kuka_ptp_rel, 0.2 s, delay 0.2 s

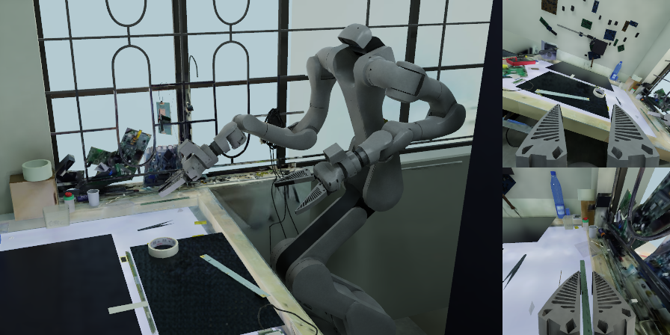R joints -70 -9 -4 -117 26 -61 -24, 640 -236 38, 80 -6 -59, -8 -100 0, 27. L joints 141 -17 -10 -166 -17 31 -11, 353 257 173, 92 -1 -38, 12 -94 32, 119. Camera 955 1633 814, -31 -89 -34, -94 33 0

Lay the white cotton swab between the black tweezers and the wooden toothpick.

R: PTP_REL {A1 2.64, A2 -0.42, A3 0.12, A4 3.41, A5 -0.16, A6 0.46, A7 1.05}
R: GRIP(27.9)
L: GRIP(118.6)
